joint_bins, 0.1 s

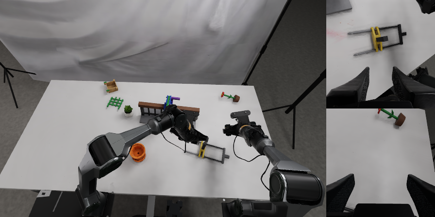R joints -18 87 -40 -22 11 10, 363 -327 123, 63 -8 -77, 9 -98 18, 87. L joints -50 113 -96 -17 59 -23, 247 -100 179, 2 -41 -91, -38 -85 37, 38. Camera -98 10 910, 57 4 -82, 6 -100 0

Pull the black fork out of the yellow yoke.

121 125 139 115 116 146 222 122 133 127 138 127 142 95
